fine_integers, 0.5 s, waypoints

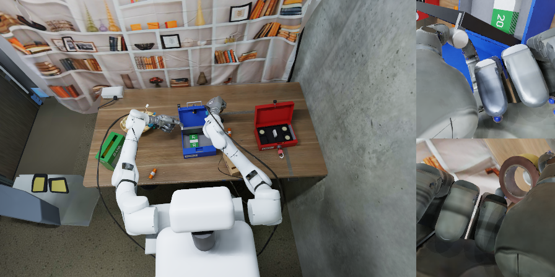R 644 -128 231, 31 -55 -77, -92 2 -39, 52, tips -60 -130 238, -59 -193 237, -27 -142 136, -6 -143 132, 16 -145 129. L 587 95 171, -41 -89 -20, 42 1 -91, 16, tips -46 156 224, -45 182 225, -21 153 127, 0 156 123, 20 157 118. Camera -143 -14 1345, 47 -3 -88, -8 -100 -1
64381,-12847,23059,18551,-21449,9958,5190,-6013,-12967,23753,-5944,-19325,23652,-2667,-14194,13646,-569,-14345,13215,1582,-14524,12853,58725,9512,17087,-9595,-22147,19620,1551,-4565,15649,22375,-4513,18174,22538,-2142,15310,12750,-42,15586,12310,2024,15728,11825

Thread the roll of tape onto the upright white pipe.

65604,-12824,22364,18652,-21375,9917,866,-6018,-12957,23753,-5944,-19325,23652,-2664,-14187,13654,-569,-14346,13215,1582,-14525,12852,58719,9518,17083,-9600,-22150,19628,0,-4575,15630,22389,-4503,18150,22530,-2143,15311,12748,-41,15584,12314,2024,15728,11824
